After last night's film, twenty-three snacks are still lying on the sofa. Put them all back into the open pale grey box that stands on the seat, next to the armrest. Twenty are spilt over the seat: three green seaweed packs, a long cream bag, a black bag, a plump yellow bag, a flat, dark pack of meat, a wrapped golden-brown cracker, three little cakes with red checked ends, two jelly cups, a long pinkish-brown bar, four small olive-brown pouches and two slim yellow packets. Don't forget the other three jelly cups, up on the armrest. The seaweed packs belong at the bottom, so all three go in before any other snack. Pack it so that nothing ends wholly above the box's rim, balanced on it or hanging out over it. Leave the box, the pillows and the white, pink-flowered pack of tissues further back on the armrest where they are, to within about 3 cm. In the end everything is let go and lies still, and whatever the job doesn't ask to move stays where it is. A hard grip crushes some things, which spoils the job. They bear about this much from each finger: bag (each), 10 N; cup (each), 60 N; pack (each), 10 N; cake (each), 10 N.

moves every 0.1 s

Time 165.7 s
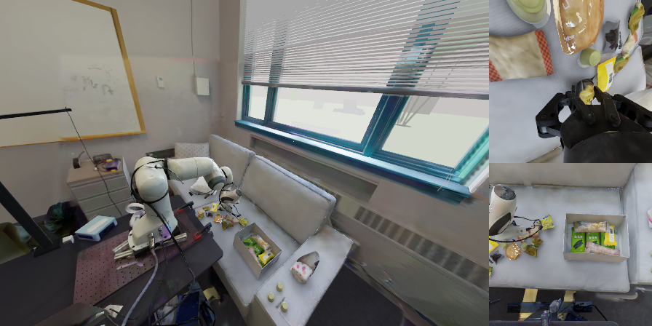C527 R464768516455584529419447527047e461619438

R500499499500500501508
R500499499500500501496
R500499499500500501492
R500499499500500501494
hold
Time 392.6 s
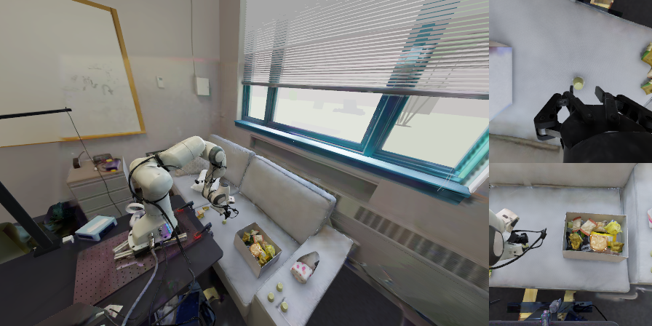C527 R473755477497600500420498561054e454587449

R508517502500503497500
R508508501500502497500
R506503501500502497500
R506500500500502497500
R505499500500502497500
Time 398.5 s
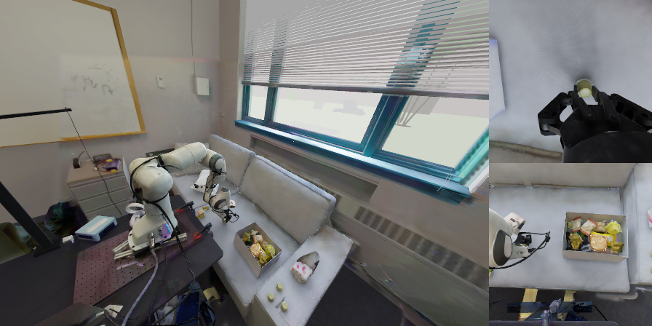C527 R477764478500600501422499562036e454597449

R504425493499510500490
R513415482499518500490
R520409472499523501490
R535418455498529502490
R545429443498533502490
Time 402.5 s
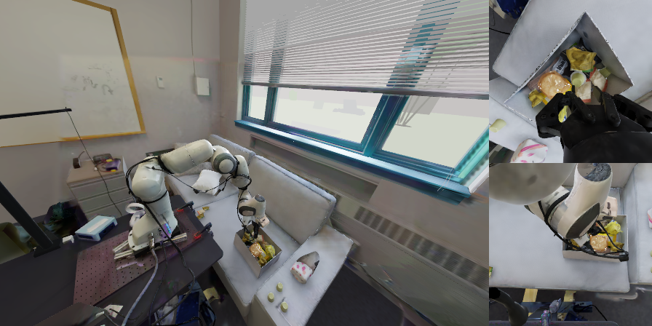C527 R539740428500600501513499599050e477581418

R503439545496476505536
R505442554494468506528
R507450554494466505520
R511458551494467505511
R512468539495473503500
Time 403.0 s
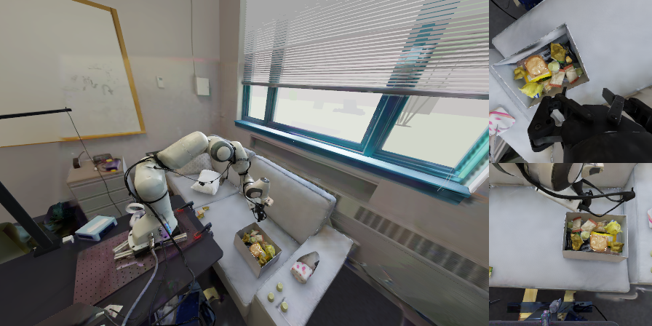C527 R542721451493600498481500598082e471571425

R513475530495478502500
R511482518496484501500
R509487511496488501500
R506493504497492500500
R504497499497494500500
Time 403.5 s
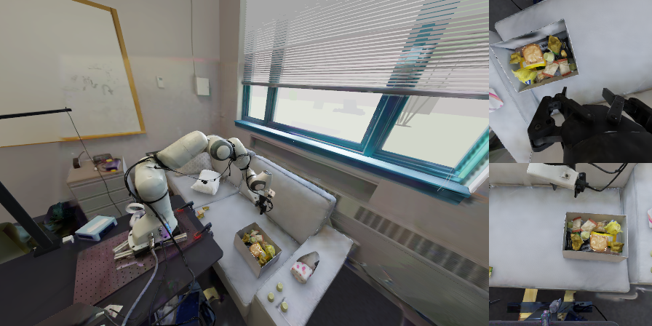C527 R545715460491600496468501595082e470571427

R503500496497495499500
R502501495497495499500
R503501495497495499500
R503501495497495499500
R502501496497496499500
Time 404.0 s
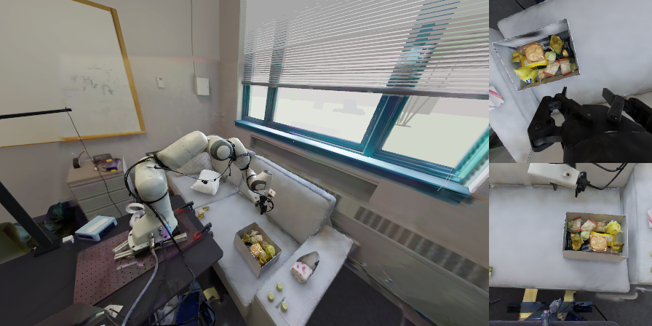C527 R545715459491599495466502594082e470571427

R501501498498498499500
hold
hold
hold
hold
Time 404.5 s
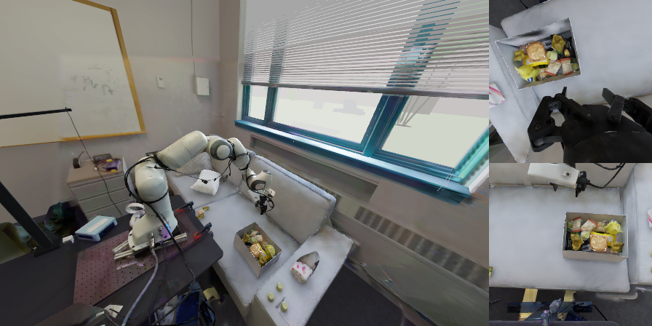C527 R545715458492599493463504593082e469571428

hold
hold
hold
hold
R492502504500500500486
R484504508500500500486
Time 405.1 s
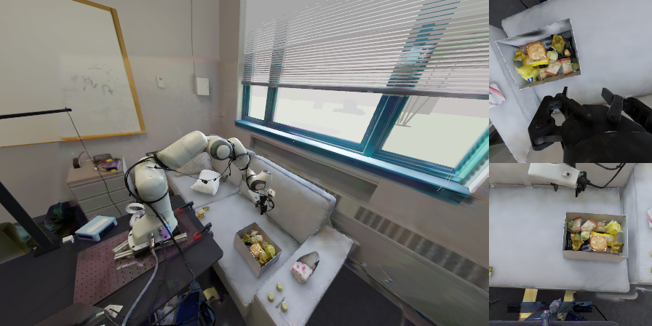C527 R545715459492599493463504593075e469571429

R467509516500501499488
R451512523
R434516531501503498500
R422516535501504498500
R415514536502505497500
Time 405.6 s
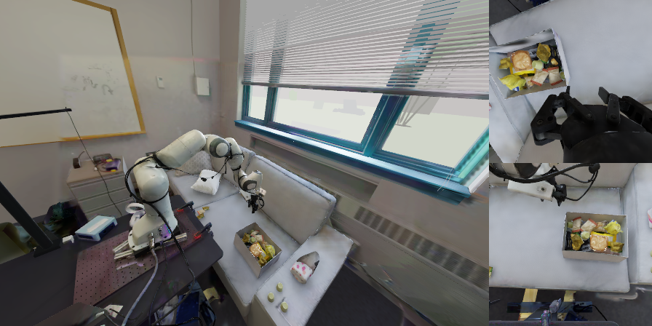C527 R528723469493599491462505593068e463571436

R412512536502506497500
R412509534502507497500
R413508533502507497500
R414508532502508497500
R415509531502508497500
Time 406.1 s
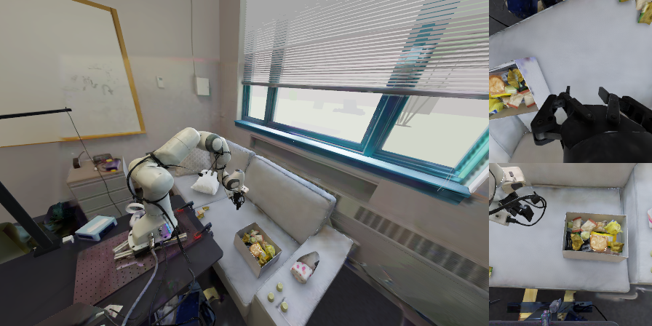C527 R497731485496600492466506594068e450571449

R416510531501508497500
R417512532501507496500
R419515532501507496500
R420518532502507496500
R422520531502507496500
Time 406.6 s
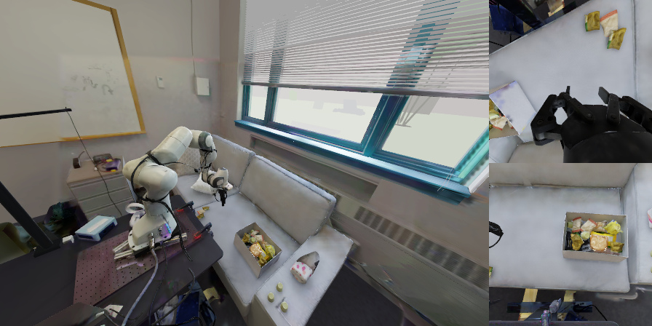C527 R468736498498600492471507595068e434573459

R424521531502506496500
R426521533501506496500
R428522535502505497500
R438529532502505497500
R447535528501504498500
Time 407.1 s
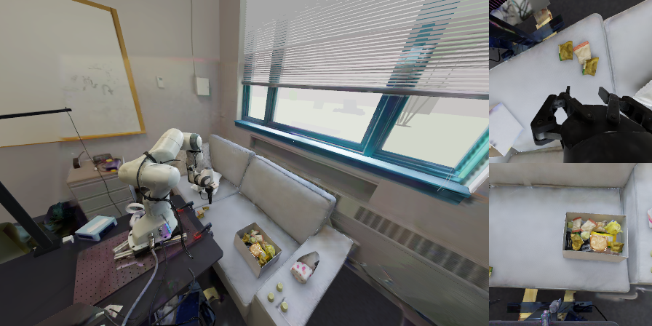C527 R435744512500600493474507596068e412581466

R466541518501504498500
R481545511500504499500
R494540506500504499500
R501533503500504499500
R503520503500504500500
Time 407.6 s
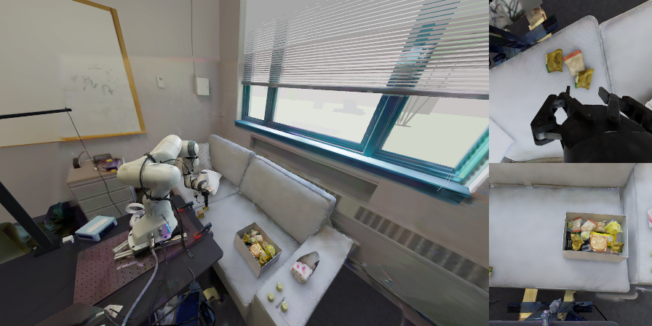C527 R427757515502600493474507596068e406594468

R502510503500504500500
R500503503500504500500
R499500502500504500500
R499499500500503501500
R499500499500503501500
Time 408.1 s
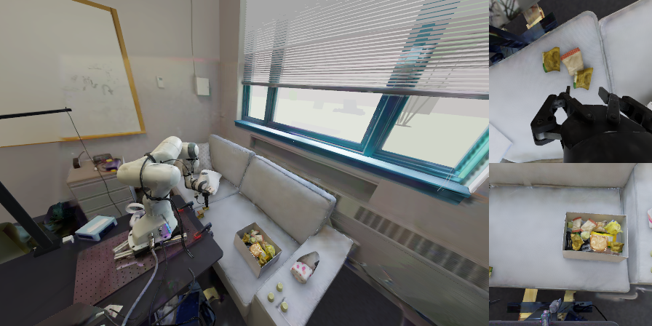C527 R428759516502600494475507597068e406596468

hold
hold
hold
hold
hold
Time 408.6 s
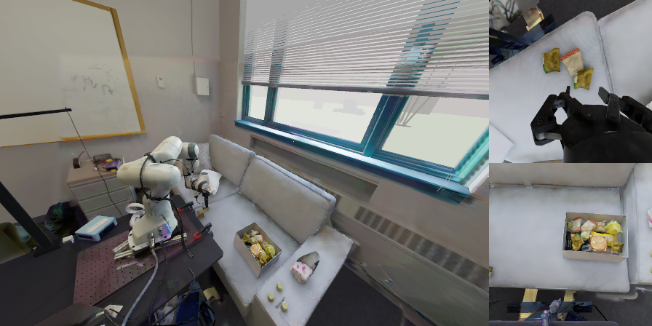C527 R428759516501600494477507597068e406596468

R498502499
R497505499500501500500
R496506498
R495508499501501500500
R494509499
R495509501502501500500
R497510502
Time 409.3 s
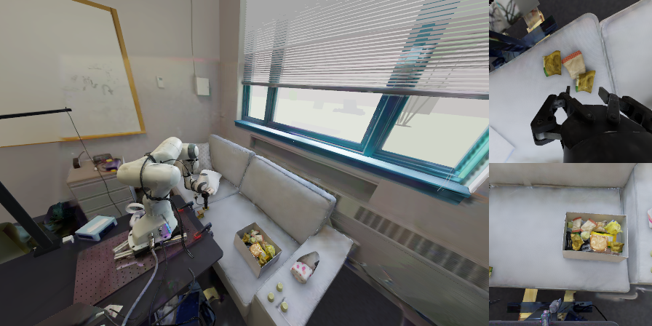C527 R426761514501600493478507597068e406598468

R498510503
R499511503
R499512504
R499512504
R499512504
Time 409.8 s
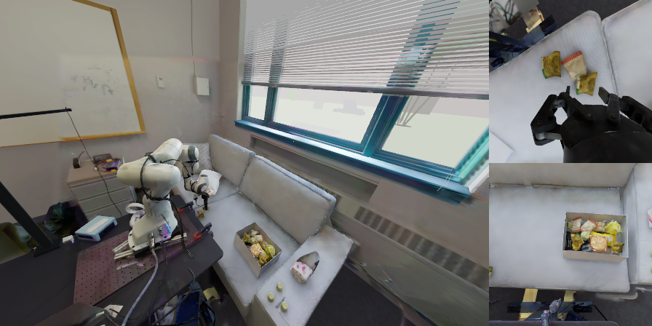C527 R426765514501600493478507597068e406601468

R500512504
R500510505
R500510505
R500510505
R500508504
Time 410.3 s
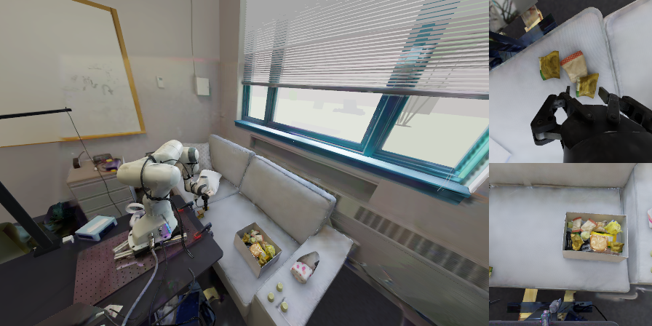C527 R426768514501600493478507597068e406604467

R500509504
R501509504
R501509504
R501509504
R501507504
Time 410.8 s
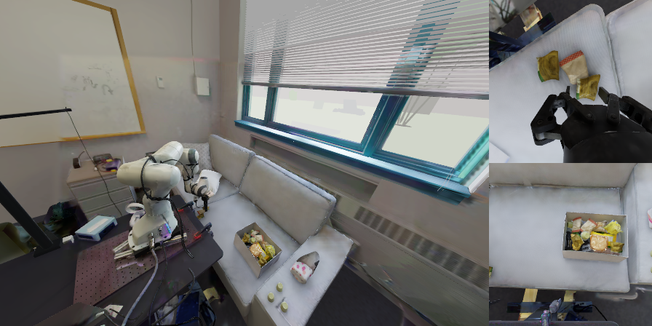C527 R426770514501600493478507597068e406606467

R501505504
R501503504
R501502504
R501501504
R501501502
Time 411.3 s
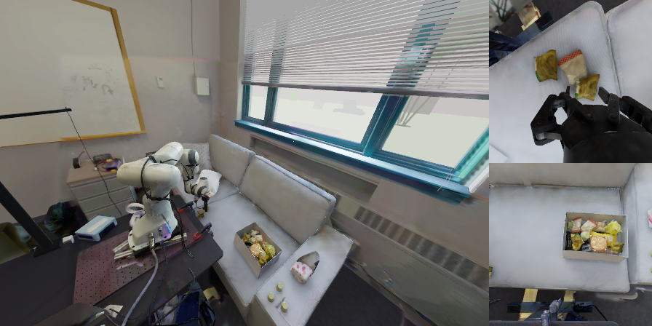C527 R426771515502600494478506597068e406608467

hold
hold
R500500500500500501460
R499499500500500500460
R500499500500500500460
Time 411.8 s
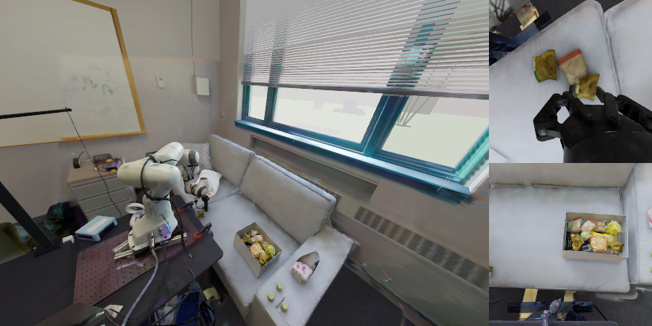C527 R426771515501600495479505598052e406608467

R500499500500499500460
R499500499500499500469
R500500498499499500473
R500500498499499500473
R500500498499499500473
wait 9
R500492499
R500485499
R500471499
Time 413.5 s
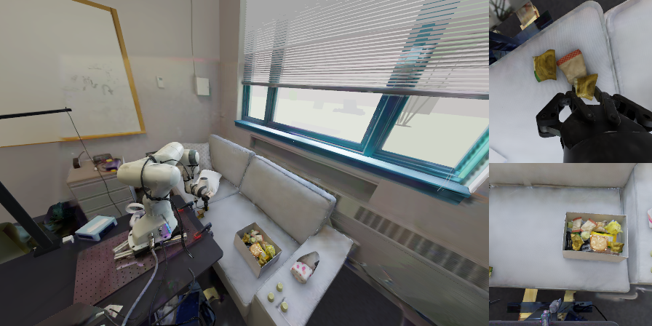C527 R426770515501600495478505597044e406606467

R500458500
R501440500
R502426499499499499490
R510414490498498499490
R518406481498497498490
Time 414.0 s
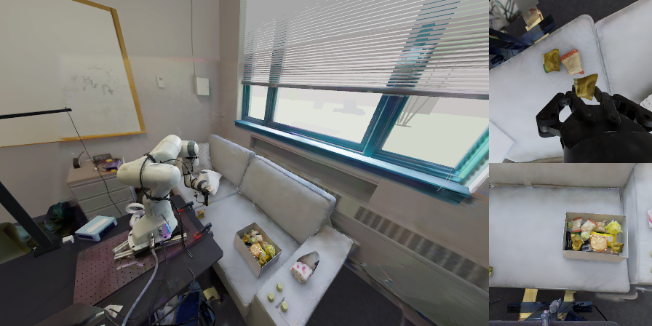C527 R428753516502600495476506597044e406591468

R533412467497496498490
R545420455496496498490
R557439444496495498490
R564456439496494499490
R569472438497494499490
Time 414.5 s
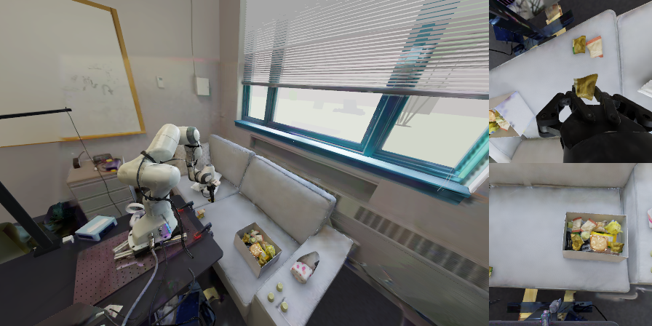C527 R447732501505599489470512595044e413569464

R571482442498493499490
R571488446499493498490
R571490449499492497490
R571490451499492497490
R571490453499492497490
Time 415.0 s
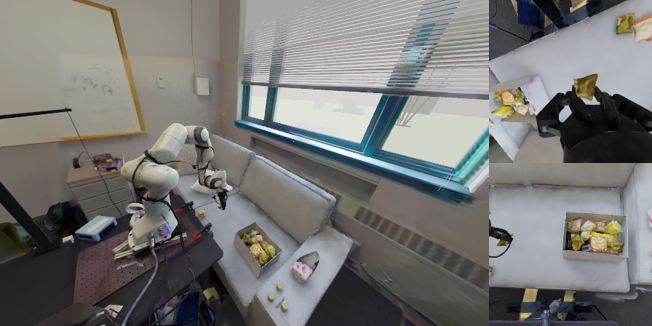C527 R474731477507598483462519591044e429566459

R571490454499492497490
R572491454499492496490
R573493454499492496490
R574495454499491496490
R575497455499491496490
